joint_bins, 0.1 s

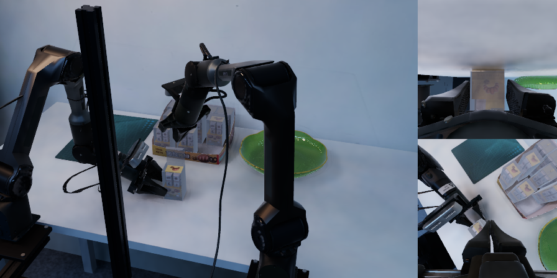R joints 42 99 -73 8 42 -18, 295 6 153, 21 35 -91, 83 -56 -2, 0. L joints -14 126 -37 72 -66 -4, 247 29 29, 6 -91 -41, 100 7 0, 47. Camera -732 -358 803, 82 23 -52, 26 -96 0

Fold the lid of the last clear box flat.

128 130 133 129 121 127 0 128 128 128 128 128 128 94
